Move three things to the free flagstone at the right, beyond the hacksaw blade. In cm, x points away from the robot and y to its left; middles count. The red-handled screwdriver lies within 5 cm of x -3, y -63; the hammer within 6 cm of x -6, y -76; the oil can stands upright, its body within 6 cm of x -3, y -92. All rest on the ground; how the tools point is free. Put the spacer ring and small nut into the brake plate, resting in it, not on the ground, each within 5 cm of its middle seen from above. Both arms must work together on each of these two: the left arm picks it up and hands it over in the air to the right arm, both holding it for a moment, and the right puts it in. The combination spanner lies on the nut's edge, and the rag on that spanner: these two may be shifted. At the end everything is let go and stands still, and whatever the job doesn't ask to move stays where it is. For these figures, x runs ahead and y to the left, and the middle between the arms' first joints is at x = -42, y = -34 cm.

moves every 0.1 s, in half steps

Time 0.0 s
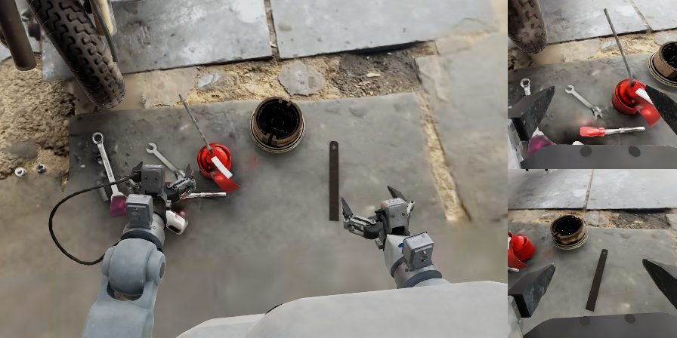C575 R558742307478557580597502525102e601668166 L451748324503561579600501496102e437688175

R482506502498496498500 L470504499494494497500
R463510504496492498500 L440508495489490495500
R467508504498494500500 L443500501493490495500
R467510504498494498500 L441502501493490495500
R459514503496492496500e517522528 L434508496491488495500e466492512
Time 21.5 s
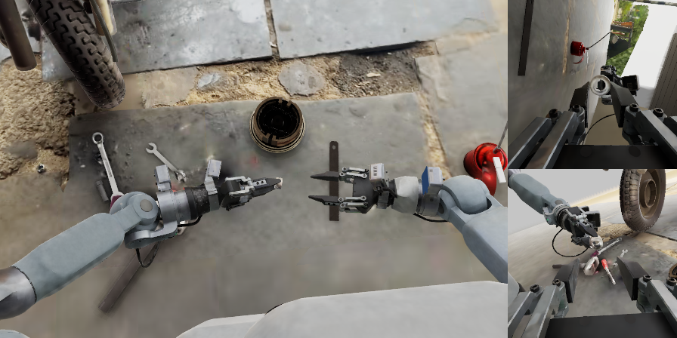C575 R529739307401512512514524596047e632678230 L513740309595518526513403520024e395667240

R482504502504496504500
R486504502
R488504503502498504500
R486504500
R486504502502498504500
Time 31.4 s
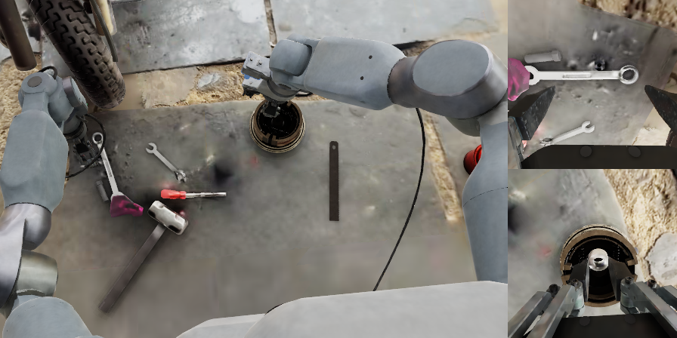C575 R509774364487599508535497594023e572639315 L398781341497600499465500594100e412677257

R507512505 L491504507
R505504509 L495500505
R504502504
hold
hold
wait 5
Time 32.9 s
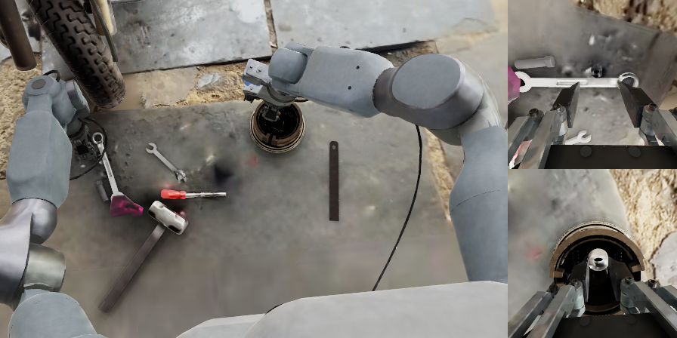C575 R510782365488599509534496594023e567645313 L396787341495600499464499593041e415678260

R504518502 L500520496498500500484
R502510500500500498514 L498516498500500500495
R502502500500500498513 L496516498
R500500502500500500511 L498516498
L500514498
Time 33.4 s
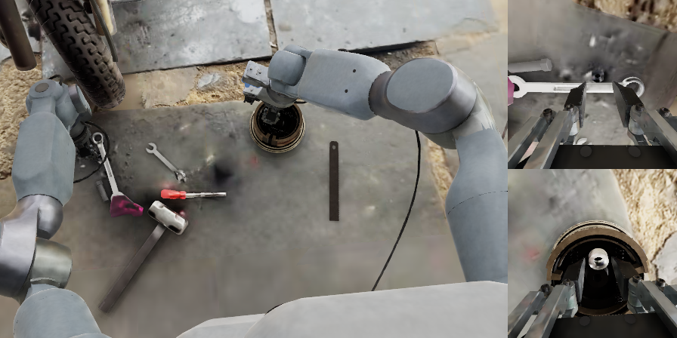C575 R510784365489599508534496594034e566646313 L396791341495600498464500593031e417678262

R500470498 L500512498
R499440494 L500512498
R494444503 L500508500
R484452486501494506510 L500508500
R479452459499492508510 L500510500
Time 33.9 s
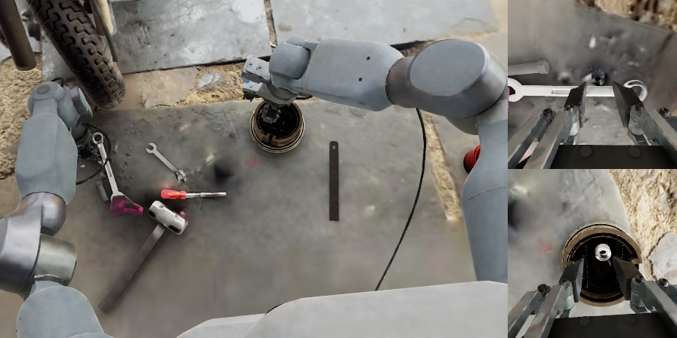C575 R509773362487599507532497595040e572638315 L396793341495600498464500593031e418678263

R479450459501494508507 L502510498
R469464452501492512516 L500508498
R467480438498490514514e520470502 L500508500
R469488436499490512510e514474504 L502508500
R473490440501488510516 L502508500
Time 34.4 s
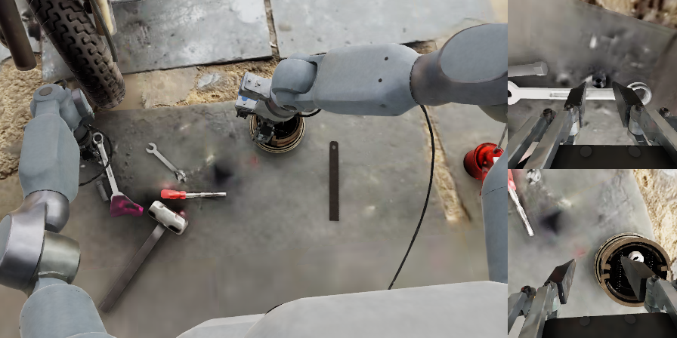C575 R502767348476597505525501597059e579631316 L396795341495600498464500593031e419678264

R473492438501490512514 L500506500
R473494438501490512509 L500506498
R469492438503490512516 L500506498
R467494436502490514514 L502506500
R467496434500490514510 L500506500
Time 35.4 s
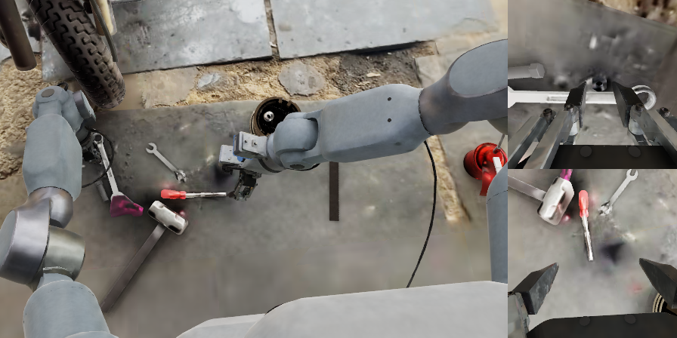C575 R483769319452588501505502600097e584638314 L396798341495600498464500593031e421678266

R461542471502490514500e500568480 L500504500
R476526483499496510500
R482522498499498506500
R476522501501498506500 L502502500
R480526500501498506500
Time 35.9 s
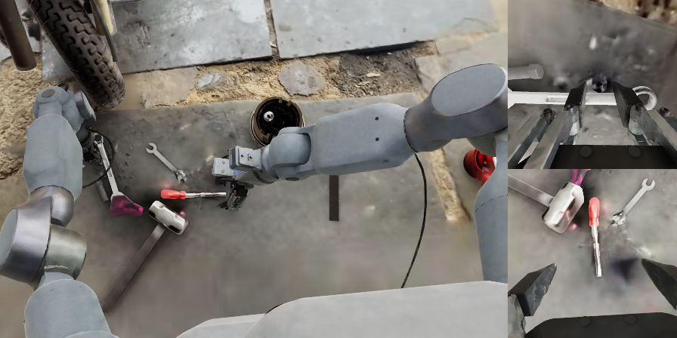C575 R476776316445584499500502600100e582649311 L396798341495600498464500593031e422678266

R486522498501496506500e502536484
R492518501e508534485
R492514501500500502500
R488510503502500504500
R488510503 L500502500
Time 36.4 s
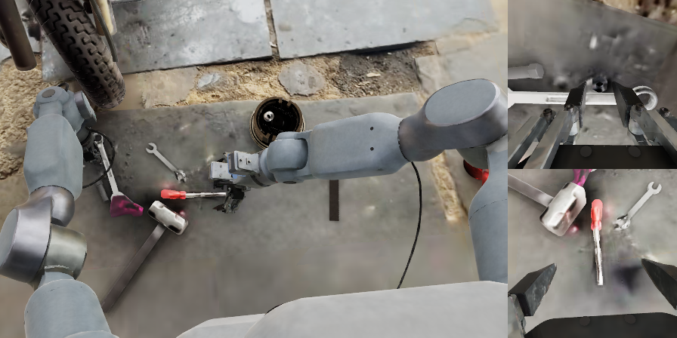C575 R474781315442582498498501600100e581655308 L396798341495600498464500593031e422678266

R490512501500498502500
R492508503e505522489
R498506504e509518489
hold
hold
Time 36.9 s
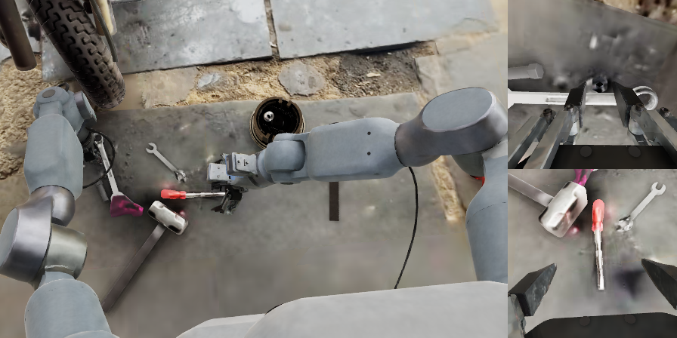C575 R472782315442581498497501600100e581658306 L396798341495600498464500593031e422678267

hold
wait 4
R482522502500502502460
R463546506500504502460
R468542500500502500460
R471538503500502500460e473544475
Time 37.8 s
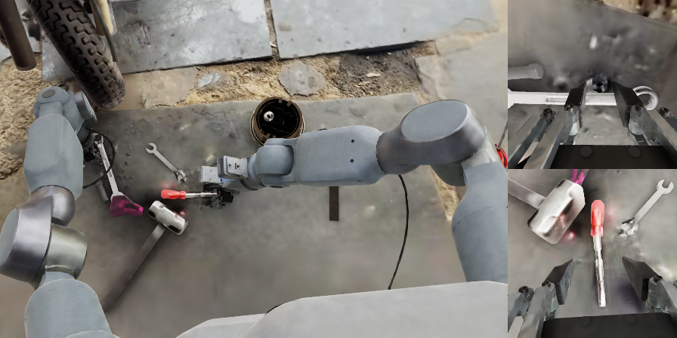C575 R467789316441581498498501600054e574664304 L396798341495600498464500593031e422678267

R467544506502502500471e468552466
R468542500500502500480
R474532499500500500492
R485524506500502500495
R490520503e488524481
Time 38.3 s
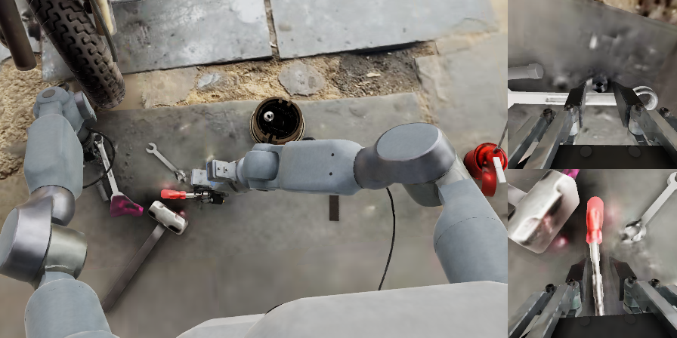C575 R461797316441581499499500600027e567672298 L396798341495600498464500593031e422678267

R494510501500500500472e498518486 L500500500500502500469
R494502499500500500473 L500500500500502500469
R498498500500500500484 L500500500500500500481
R498498500500500500491 L500500500500500500485
R496498500500500500491 L500500500500500500485
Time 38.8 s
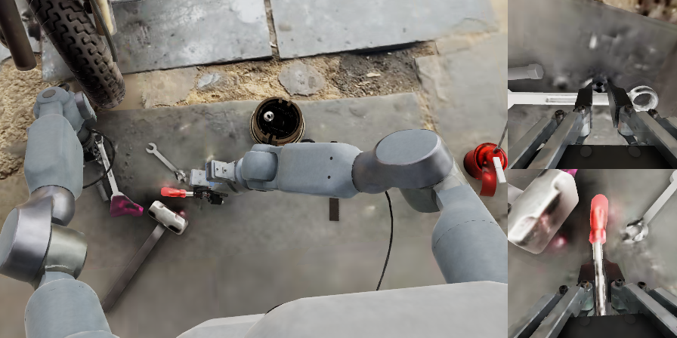C575 R460798316441581499499501600010e567674297 L396798341495600498465500594016e421678266

R496498500500500500491 L500500500500500500485
R498486500 L496492500
R500474500 L492486497
R500458504 L492470497
R499448508e539488509 L498460498
R499436506e547486508 L504438504
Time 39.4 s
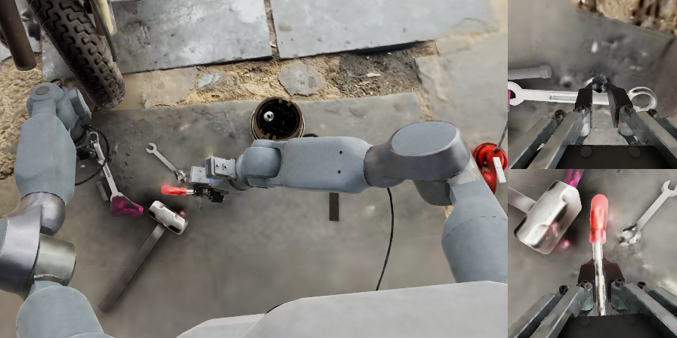C575 R462791316442582498499501600010e572671299 L395791340495600497464501593016e417678262

R496428502 L505422505
R494452501 L503450506
R492478503 L504486504
R498498502 L504502496
L502502496
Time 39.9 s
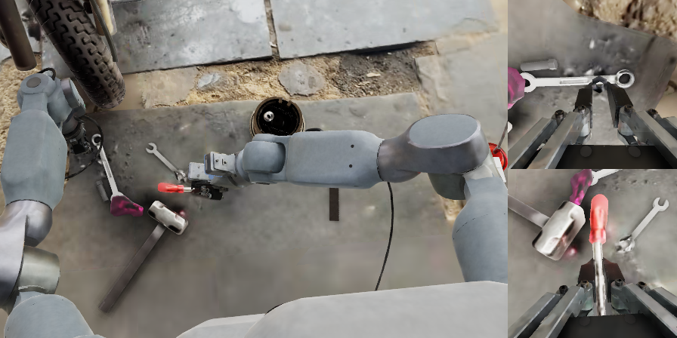C575 R461783316441581498498501600010e577669300 L395783341495600499465499594016e413677258

R500500504
R500500504
hold
hold
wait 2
R518486500 L507492493498516496490
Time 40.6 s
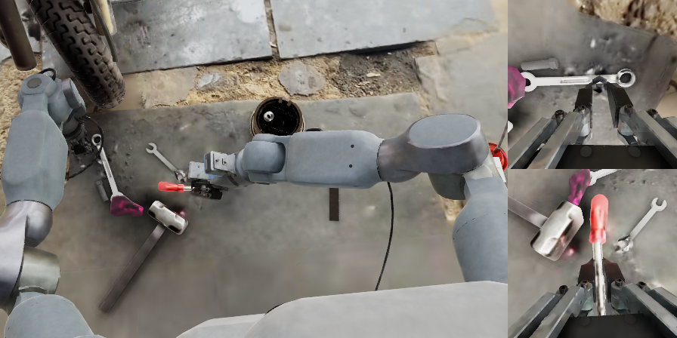C575 R462783316441581499499501600010e579668300 L396783340496600498467500594016e412677258

R538472500 L516482488499530492490
R554464504 L514478487499534492490
R556460503500502500491 L516480488499534492490
R536472500e549490494 L511488491501522494490
R540478501500506500491e550496488 L509488491501522494490
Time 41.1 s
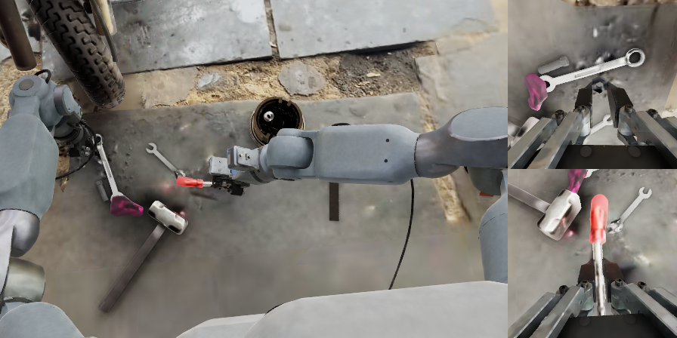C575 R474777318442582500501500600010e591664301 L399779338502600498490502600016e408675254

R553476498498510498491 L514484487501530492490
R544486499498508498491 L509486493501520494490
R540486503498512498491 L509486491501522494490e477482489
R554488506498520496491 L516482488503532492490e473480487
R544496503498514496491 L503484494502522498490
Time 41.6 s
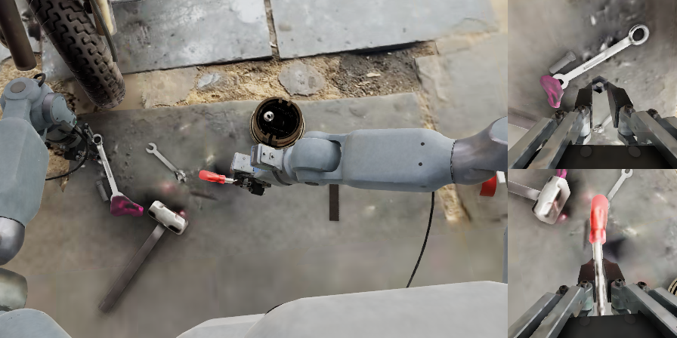C575 R488774318446584506514502599010e605661297 L403775334508600498516501599016e403672250

R540498499498514498491 L511484493503522494490
R554496504498520496491 L518482488503532490490
R574502507499524494491 L514478485503536490490
R568500504498526496491 L518480486505536491490
R566500502498526498491 L520480484505536491490
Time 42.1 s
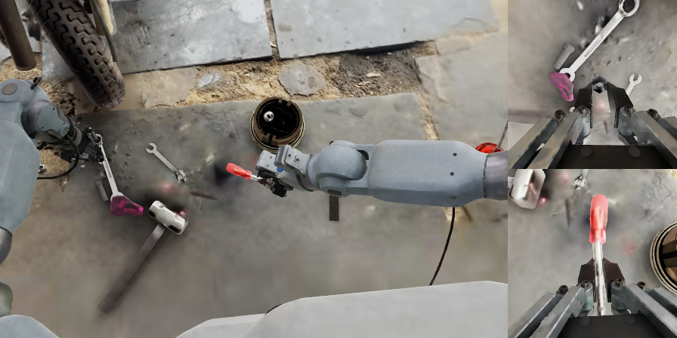C575 R505774320452586516534501594010e616661290 L407770331516599497545495589016e398668247

R566500502498524498491 L520478484505534491490
R566498504500524498491e541486475 L524478487507534489490e475472489
R566498506500526498491e539484474 L524478485508536487490e462442500
R568500504500526498491 L520476484507536489490
R570500504500524498491 L518476482507536491490
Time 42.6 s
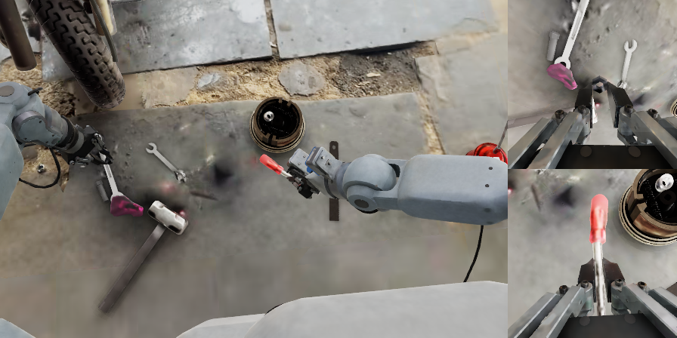C575 R523774322459587527555500583010e627658282 L415765329527596498567483572016e391654249

R568500504502524500491 L519476474507540489490e477278610
R568500508502526500491 L513472461508544487490e528246658
R568502504502526500491 L498464449510546485490e565250671
R568500506504526502491 L477450441512548485490e569272647
R570502504502526502491 L453434438516548484490e556306603
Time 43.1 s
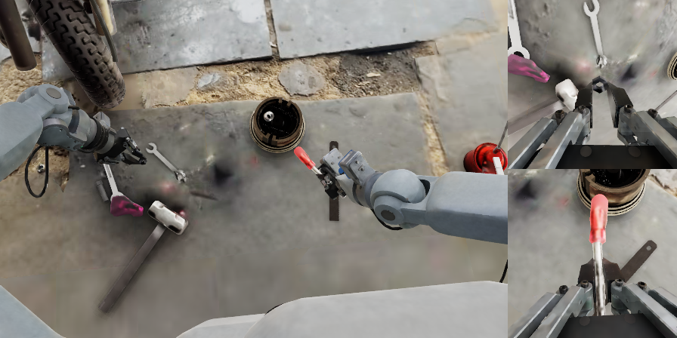C575 R541775324466586538574499568010e636655272 L434765328539592497580468551016e393629269

R572502506502526502491 L447426439516548484490e539346563
R570500508504526502491 L470428444516544480490e523394531
R570502506506524503491e525494455 L513442455515538476490e511442511
R564506505506522503491e521498458 L548468471509524477490
R562512505504522504491 L566480484507516477490
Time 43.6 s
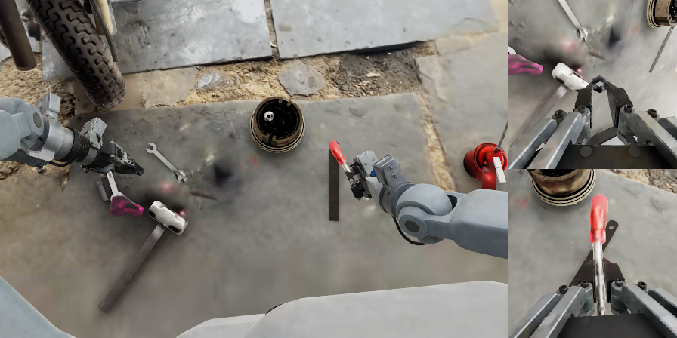C575 R558775326473583548587499550010e642653263 L438752319556583495582446520016e397612276

R550510506502516502491 L555486490506510481490
R548518506502512500491 L558490489502506480490e518502520
R541524507504512502491 L566490490501502478490e525506527
R546530503504512502491 L568492488500504480490
R530520501502508502491 L541496491499502488490
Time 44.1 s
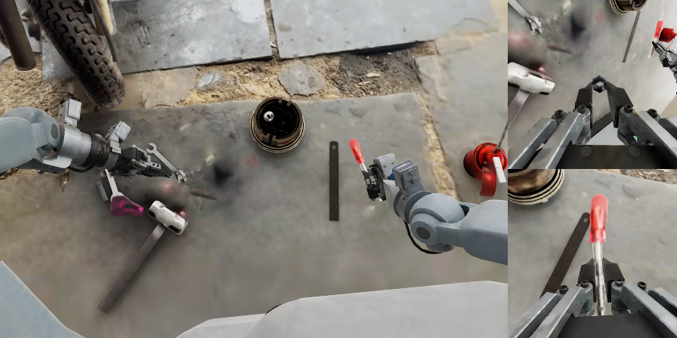C575 R570780327478582553592500539010e643653260 L453749316570571494571432516016e400615280

R522524501 L545494493500502486490
R522530505502504502491 L563490495498500480490e522518523
R528538503502506502491 L571492492499500478490e527524527
R516526500 L543498493499502488490
R510522499 L541498493500500486490
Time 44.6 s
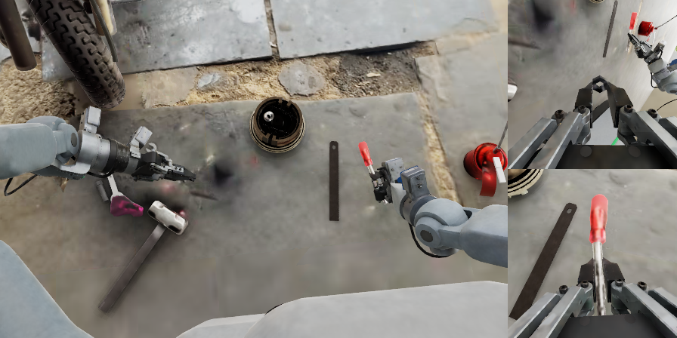C575 R575786328479581555594500535010e642656259 L466748314579561493561422516016e404619283

R506526501 L561490497498500480490
R510532499e491522491 L571492492499500478490e526534521
R508522499e495516489 L547496497500500486490e524518521
R506516501 L543498491497502488490
R502516502 L557494495498500482490
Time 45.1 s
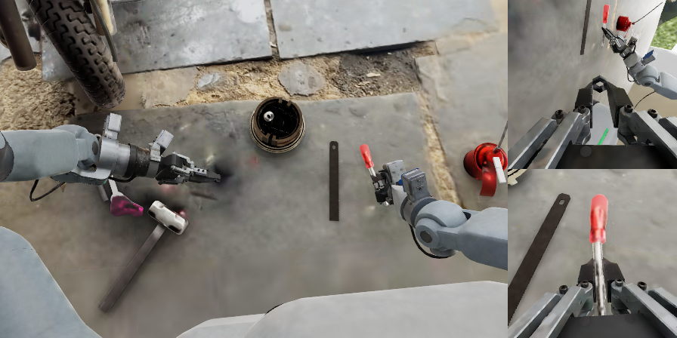C575 R577792328479581555594500535010e641659258 L482745313589545493546413518016e409626287

R502520502 L571492492499500476490
R502514500 L545496495500500486490
R500512500 L545496497500500486490
R500512500 L561488499500500480490
R500514500 L569492492501500478490
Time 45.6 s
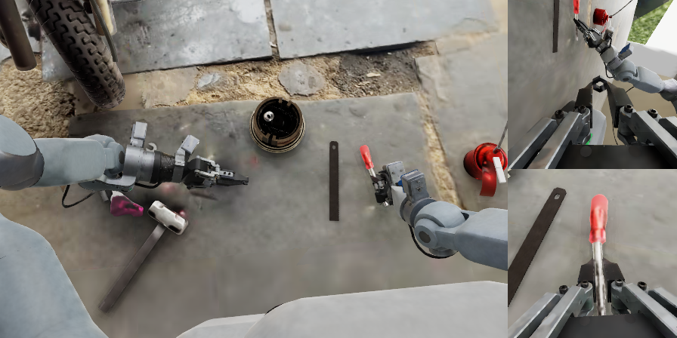C575 R578795328479581555594500535010e639661258 L497742311596528492529406518016e413635289

R500510500 L547496497500500486490
R498508498 L536498498499500488490
R496506498 L536494500499500488490
R498506498 L535498496499500490490
R498504500 L528496499501500492490
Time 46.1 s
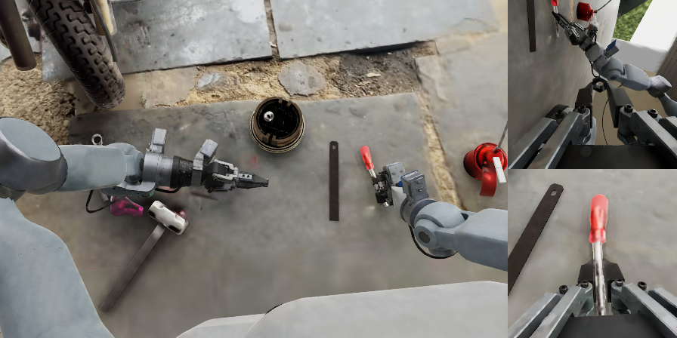C575 R579797328479581555594500535010e639662259 L507741309598518492519404519017e417642289

R496504500 L522496501501500492490
R496504498 L518496502501500494490
R496502498 L516500502500500496490
R498502498 L516498502501500494490
R496504500 L516498500
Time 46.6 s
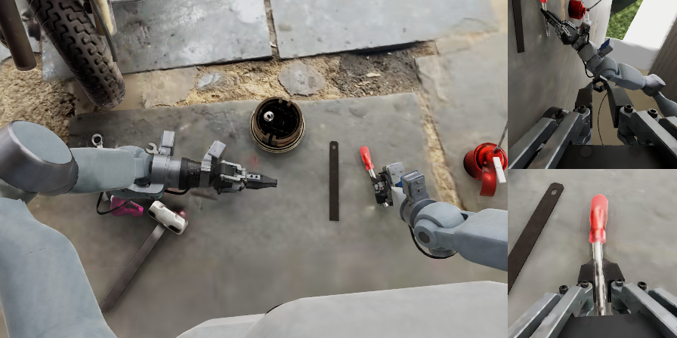C575 R578797328479581555594500535010e639662259 L511741309599513492514403520017e419646290

L514500500500500496490
L510498503
L506500503
L502498504
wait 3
R500500500500502500517
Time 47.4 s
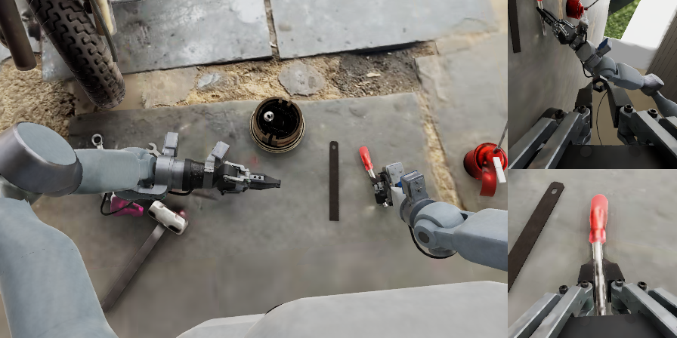C575 R578798328479581555593501536010e638663259 L513741309599511492513403520017e420647290

R500500500500502500517
R502500500500502500514
R504500500500502500505
hold
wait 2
R502460500
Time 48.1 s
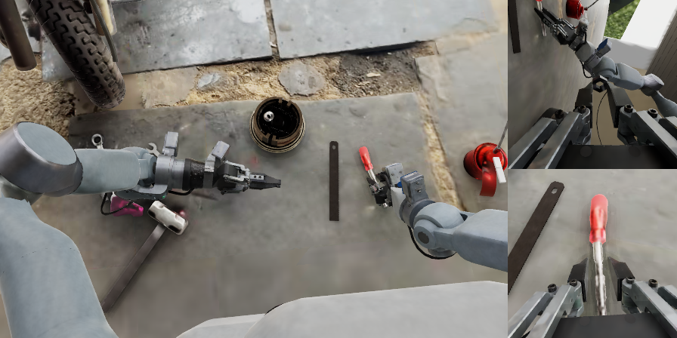C575 R578797328479581555594501535025e639661258 L513740309599511492513403520017e420647290

R500422500
R493392505
R487382507
R474380497499490506500
R463382490499482512500
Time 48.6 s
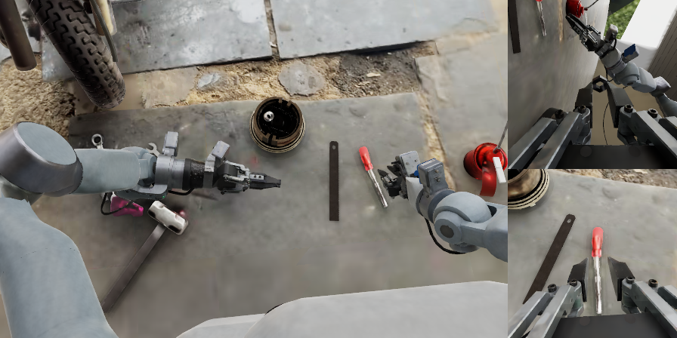C575 R579774327478581554593501536025e648646254 L513740309599511492513403520017e420647290

R448400480500472520505e529438461
R442420475499468522505e520452466
R445446469497468522507
R447458470499468522500
R451462474503470523505
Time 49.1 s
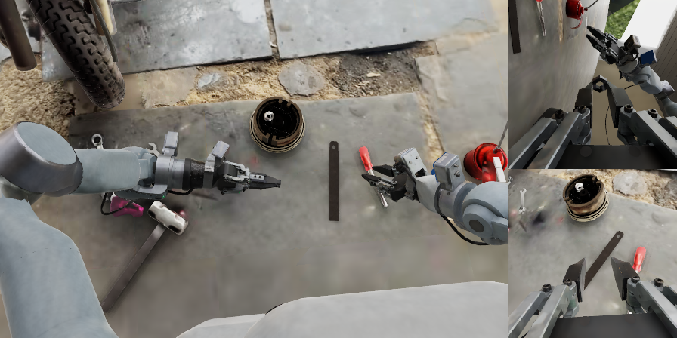C575 R563754320447573542576520562033e653635248 L513740309599511492513403520017e420647290

R457466475505470523500
R455468473505470525505
R457470473507472525500
R457472473509474525506
R455474471509474525500
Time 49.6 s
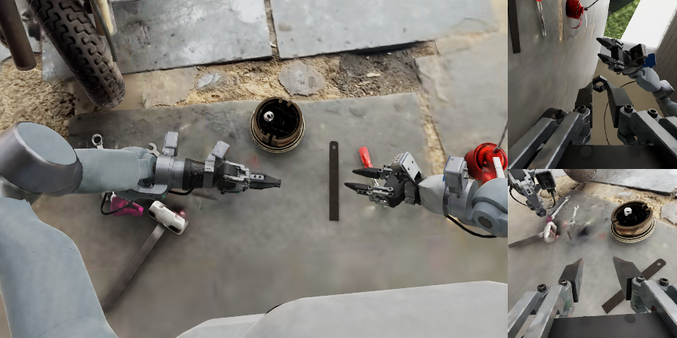C575 R552745314424557531554529579038e653635248 L513740309599511492513403520017e420647290

R453480472509474525505
R450484478511476525500
R450488482513478528500
R450492484513480528500e474564513
R453500488513482526500e471568511
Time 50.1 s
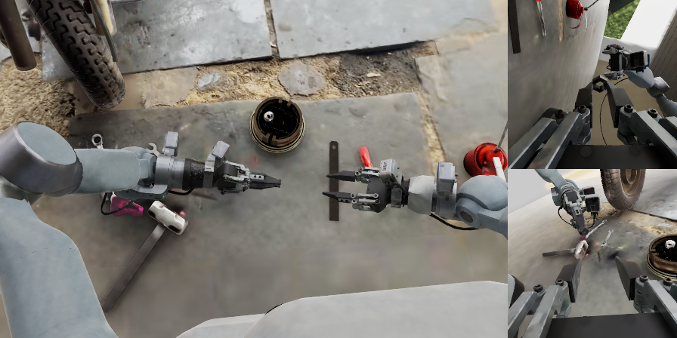C575 R536739308406529517526528592043e648648253 L513740309599511492513403520017e420647290

R460500495511486523500
R468504498508490517500
R476504501507492513500
R480504500507494511500
R484504500505496509500e483536492
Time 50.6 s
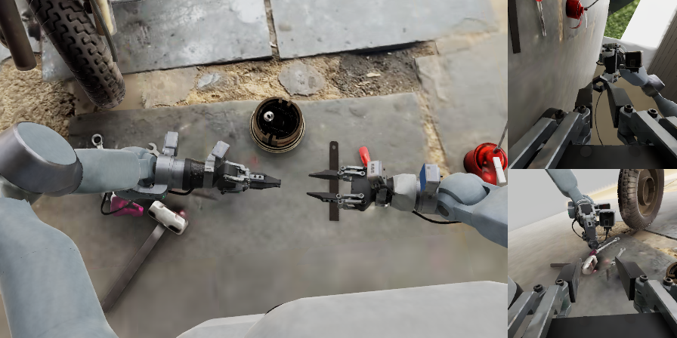C575 R528739309402515512516524596043e642659256 L513740309599511492513403520017e420647290

R486504496503496508500e483534488
R488502499503496508500
R488504499505496507500
R488502499505496507500
R490502497502496504500e485526486
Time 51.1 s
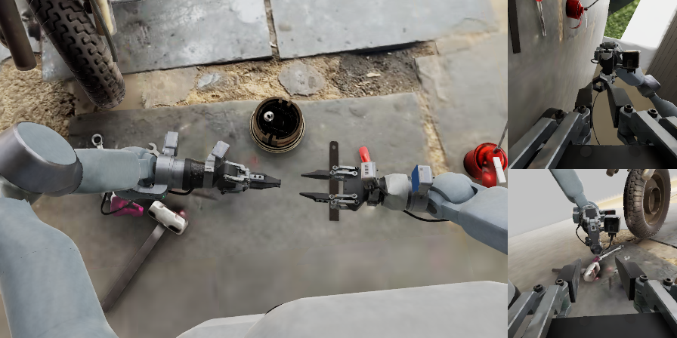C575 R524739309401507510511521597043e638666255 L513740309599511492513403520017e420647290

R496502498e492518485
hold
R500502496
R501502494
R501502494
R500502496
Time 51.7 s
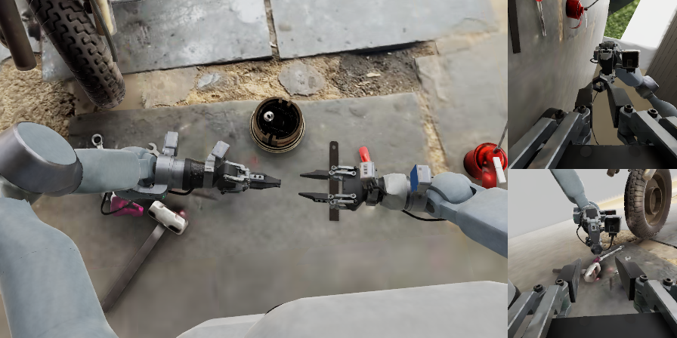C575 R524739308401507509511521597043e637668254 L513740309599511492513403520017e420647290

hold
hold
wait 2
R480500502500500500494
R463502504500500500494
R465498508502500502495
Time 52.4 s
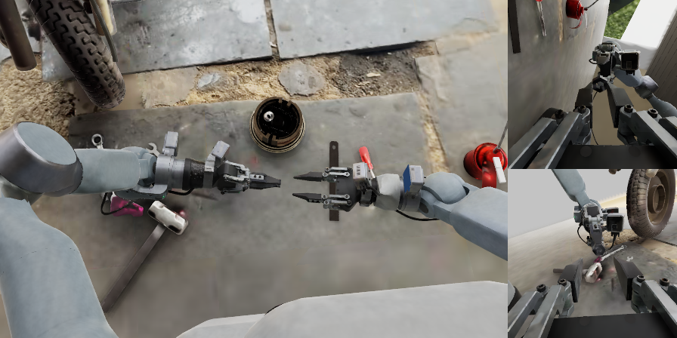C575 R520740308401507508509521597039e635669254 L513740309599511492513403520017e420647290

R471498509502500502494e485522490
R477502509e488522484
R479500506
R490500503
R489500505
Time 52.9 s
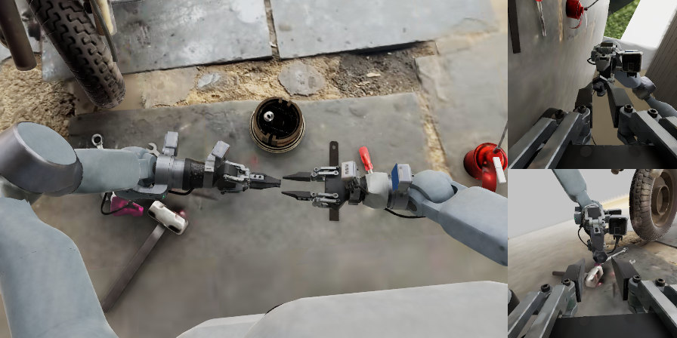C575 R515740309400506508509521597034e632673253 L513740309599511492513403520017e420647290

R487500507
R483498506e492514485
R489498507e494514483
R489496505
R488498503
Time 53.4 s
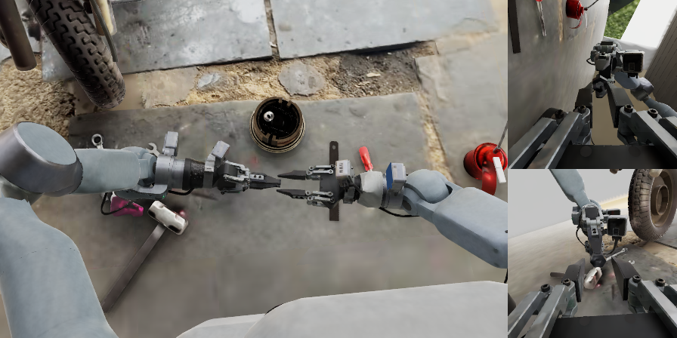C575 R512740309401506508509521597034e631676251 L513740309599511492513403520017e420647290

R490500501500502500466
R496498504500502500466
R500498504500502500478
R500498502500500500481
R498498502500500500481
R498498502500500500481
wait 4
L500500500500500500514
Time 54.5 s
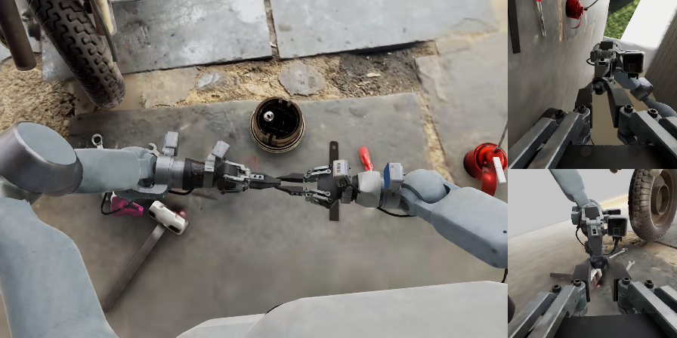C575 R511740310401506509510521597019e630676251 L513740309599511492512403520017e420647290

L500500500500500500512
L500500500500500500509
hold
hold
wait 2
R511510509499502492490 L470498501502500502500
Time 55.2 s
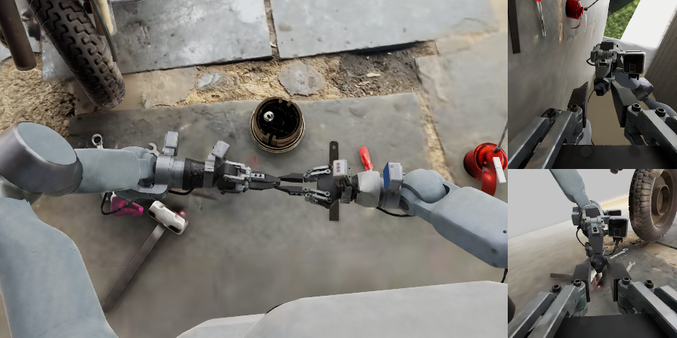C575 R511740310401507509510521597019e631676252 L512740309599511492512403519027e420646289

R522518519498502484490 L439496501
R520510516499500488490 L441500501502500504500
R508506521500500486490 L444508496507502513510
R501512526499500478490 L437508489512502521510e446458476
R501502528500500482490 L439506489510500519507e447460474
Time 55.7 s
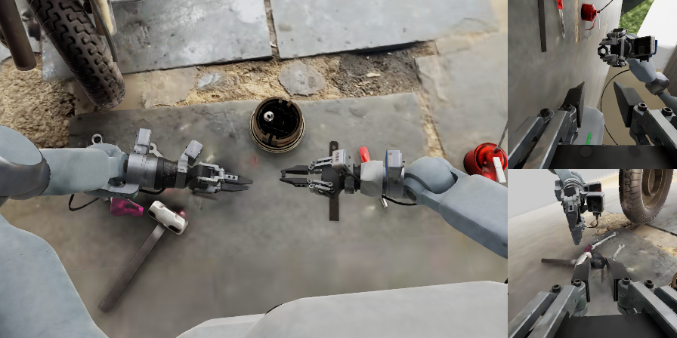C575 R514744316403523510515521597019e633672254 L497742308597523493524404513035e411639286

R498502532500500480490 L451502486510502519511
R500514536497500471490 L452512478515506526510
R499508542499500470490 L444512477517506530515
R499506544499500472490e498494520 L449512474515506530511
R497508542499502472490e491498521 L452510476515506528516
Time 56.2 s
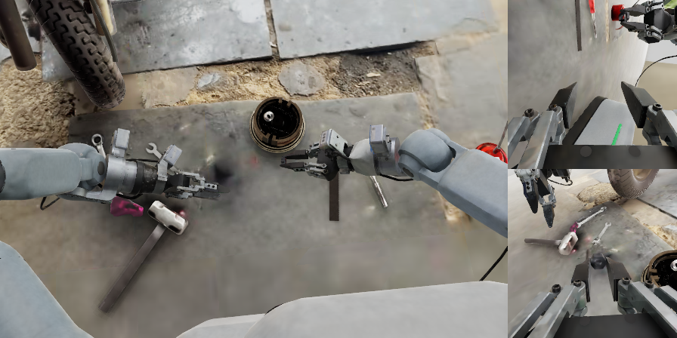C575 R515749324412546509520519596019e634668259 L484746305589546493546411500052e403626282

R497506546499502472490 L451512474515508530511e464450468
R495504544499500472490 L449512474513510530515e466452466
R497506546499500472490 L454508479513508528511
R497508544499500470490 L454510477515510530515
R497510546501502470490 L453512472513510530511
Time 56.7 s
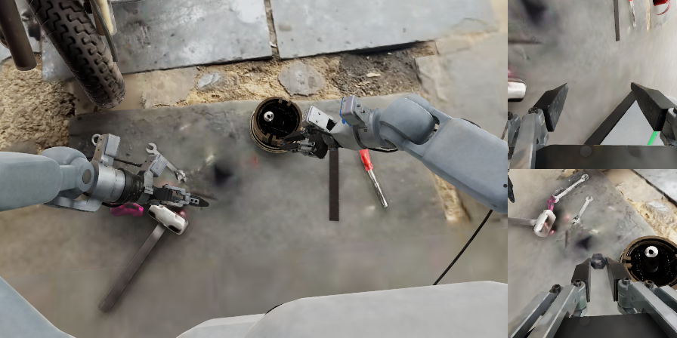C575 R516753337430571510527514595019e628668270 L469751299569572495571431482076e396613275

R495508544501502472490 L455514475511512527514
R497512542499500472490 L455516475511512529509
R503514547498502470490 L454520479510512531511e492478485
R502514549498502470490 L458522477509514529508e495486489
R500512548499502470490 L462526481509514529509
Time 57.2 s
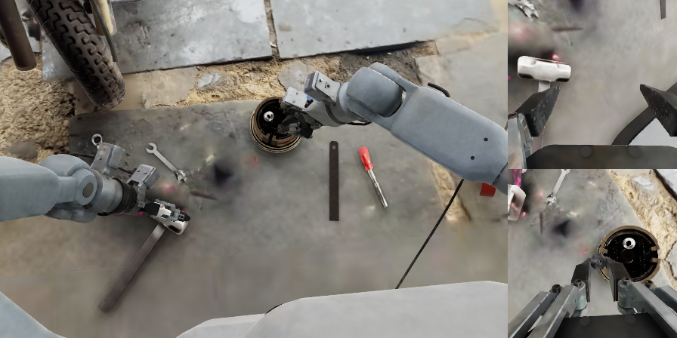C575 R515757347452587509531508595019e617665284 L455758295545589497584457467093e396607273

R503514545499502470490e449380625 L462528481509514529506
R516520552502500464490 L464532482507516529506
R522524555502498462490 L464536482504516531500
R518534552500500464490e386410583 L468540484504516531500
R520538553502502468490e384434563 L472538481503514527500e523524529
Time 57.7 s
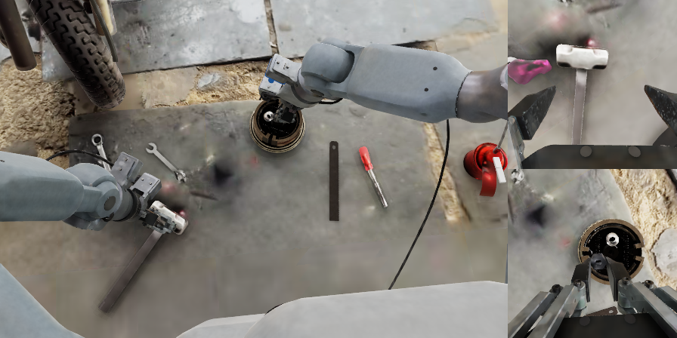C575 R514762356475596507534502594019e598641309 L445766294520598499588482455100e401606280

R521526541503500476490 L484526484500510516500e512520516
R519526526502500486490 L491518487499506512500
R509530511501502494490 L491518493501506512500
R504532500e465496508 L493516491499506508500
R502528498498500498490e463488510 L493514491499504506500
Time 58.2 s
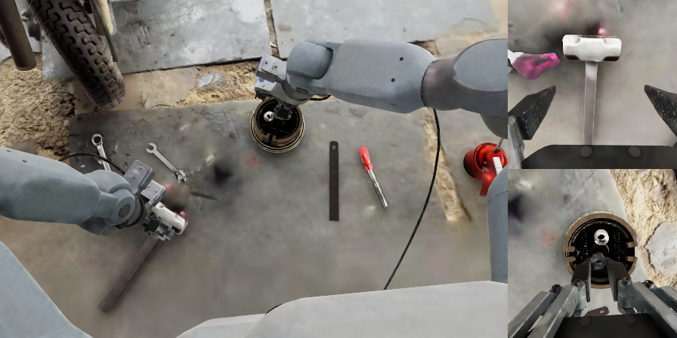C575 R515770361485599508534497594019e584638314 L441771292507600500586494449100e405610284

R511518511501498494490 L493512495499504508500
R507514509 L495510495499504506500
R502516500498502498490 L496508498500502504500
R500518496e473498503 L493510495499502506500
R500518496498500498490e471494505 L495510495499502506500
